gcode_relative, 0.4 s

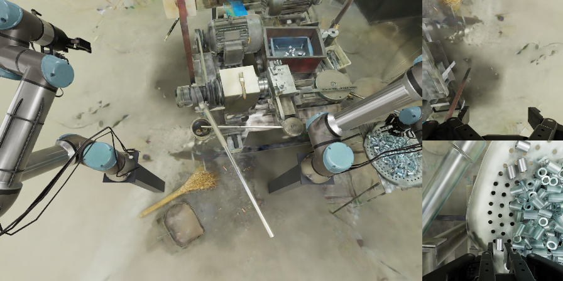R 243 -947 739, 11 9 -99, -98 -16 -12, 20. L 376 550 1204, 46 0 -89, 2 100 1, 88. Camera -237 12 1846, 34 2 -94, 1 -100 -2

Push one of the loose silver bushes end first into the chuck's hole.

T1 G91 G1 X0.5 Y-0.9 Z-4.8 A0.0 B0.0 C0.0 S19.4
